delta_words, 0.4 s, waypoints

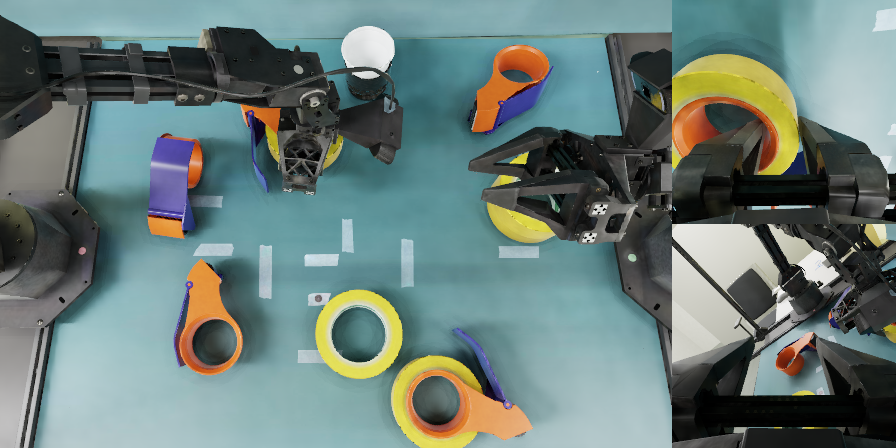R 138 434 168, -100 -1 1, 0 62 78, 54. L -73 633 283, -13 99 1, -9 0 -100, 26. Camera 679, -4 96 28, 100 4 0

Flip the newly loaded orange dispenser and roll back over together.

R open 1 L left 1 down 6 away 2 ccw 1 tipright 1 close 26
